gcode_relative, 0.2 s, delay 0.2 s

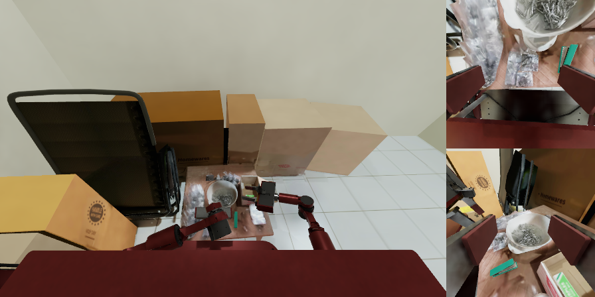R 503 -126 208, 30 92 -25, 93 -34 -14, 63. L 403 47 152, 27 6 -96, 1 -100 -6, 92. Base. Camera 93 0 949, 71 0 -70, 0 -100 0

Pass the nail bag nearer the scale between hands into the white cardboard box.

T1 G91 G1 X-3.9 Y3.3 Z5.8 A3.4 B-4.3 C3.7 S62.4
T2 G91 G1 X0.0 Y0.0 Z0.0 A0.0 B0.0 C0.0 S91.0
